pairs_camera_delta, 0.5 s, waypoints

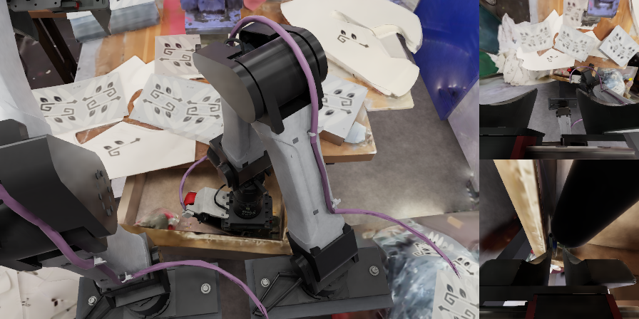R 49 149 815, -1 61 79, 2 -79 61, 23. L -211 -167 468, -3 1 100, 99 -10 3, 87. Camera 699, 0 -49 -87

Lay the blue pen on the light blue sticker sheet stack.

R: position x=+7 y=+20 z=-11 rotation rx=-3.2 ry=+1.1 rz=+0.3 grip=+1 | L: position x=+0 y=+0 z=+0
